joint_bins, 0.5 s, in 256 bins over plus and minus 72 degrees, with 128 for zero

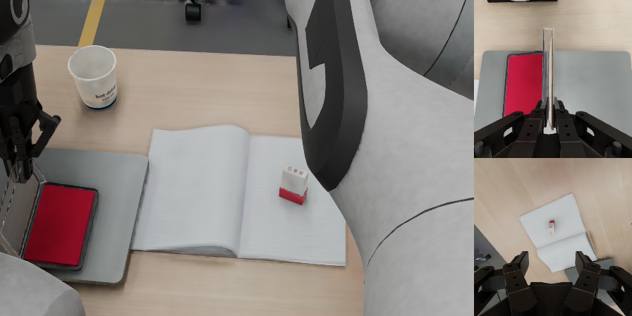R joints -15 -60 34 -163 45 115 58, 305 -103 297, 19 21 -96, -91 41 -9, 59. L joints -14 -1 27 -152 3 128 145, 305 328 100, -40 -5 -92, -1 100 -4, 6. Camera -228 -21 892, 59 6 -81, 10 -99 0

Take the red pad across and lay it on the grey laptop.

128 128 128 128 128 128 128 179 129 128 127 128 128 128 128 0
